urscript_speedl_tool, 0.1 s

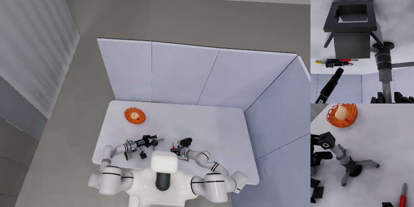R 146 1354 396, -49 79 37, 85 34 40, 0. L 8 1291 455, 88 27 39, -40 -1 92, 25. Camera 1399, 2 86 50, 100 -2 0

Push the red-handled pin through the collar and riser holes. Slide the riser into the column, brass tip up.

speedl(in_tool([0.000, 0.000, 0.000, 0.00, 0.00, 0.00]), a=5) # right
rq_move(255) # right
speedl(in_tool([0.003, -0.002, -0.035, 0.00, 0.00, 0.00]), a=5) # left
rq_move(152) # left
